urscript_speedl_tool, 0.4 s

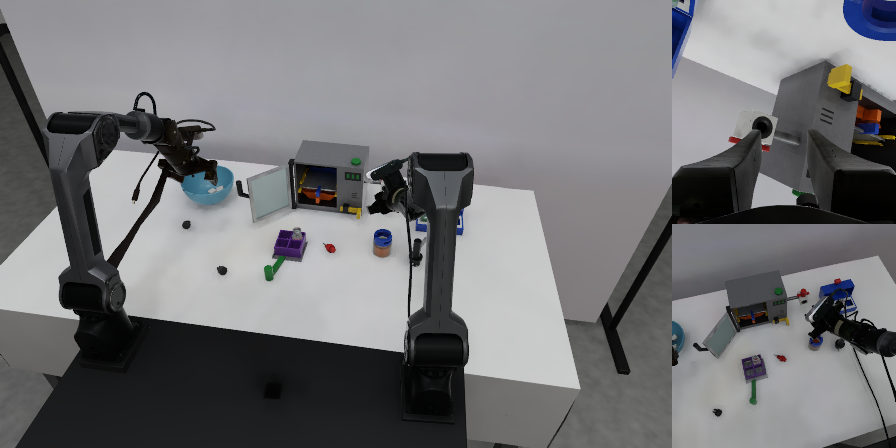R 127 759 993, -18 55 81, -90 23 -36, 32. L -359 734 1038, 11 89 45, -99 4 16, 86. Camera 888, 0 65 76, 100 0 0

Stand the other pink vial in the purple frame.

speedl(in_tool([0.063, -0.100, -0.001, -0.10, -0.16, 0.13]), a=5) # right
rq_move(171) # right
speedl(in_tool([0.000, 0.000, 0.000, 0.00, 0.00, 0.00]), a=5) # left
rq_move(33) # left
